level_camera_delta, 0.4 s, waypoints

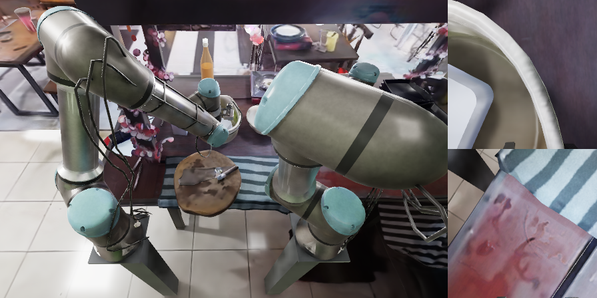R 403 690 587, 1 100 -1, -57 1 82, 46. L -44 803 745, 2 98 20, -10 20 -98, 36. Camera 901, 0 78 63, 100 0 0

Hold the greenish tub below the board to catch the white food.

R500500500500500500499 L500439485500500500499
